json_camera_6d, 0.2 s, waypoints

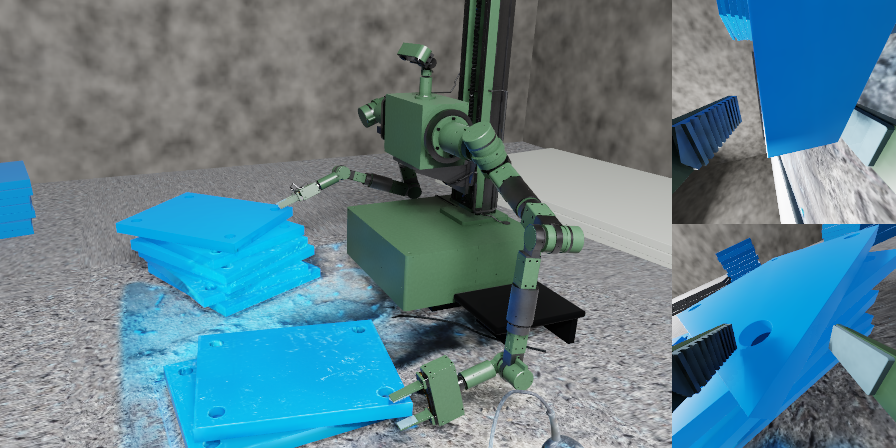R -215 -74 2307, -87 46 -18, -21 -3 98, 86. L 148 436 1380, -91 35 -22, 24 89 39, 79. Camera 965, 0 -94 -34
{"right": {"position": [-0.215, -0.074, 2.307], "rotation": [-0.441, -0.889, -0.121, -0.214, -0.026, 0.976], "gripper": 0.086}, "left": {"position": [0.148, 0.436, 1.380], "rotation": [-0.328, -0.308, 0.893, 0.242, 0.887, 0.394], "gripper": 0.079}}

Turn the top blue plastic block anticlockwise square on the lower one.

{"right": {"position": [-0.216, -0.075, 2.307], "rotation": [-0.440, -0.890, -0.121, -0.215, -0.026, 0.976], "gripper": 0.086}, "left": {"position": [0.163, 0.432, 1.383], "rotation": [-0.321, -0.308, 0.896, 0.255, 0.883, 0.395], "gripper": 0.078}}
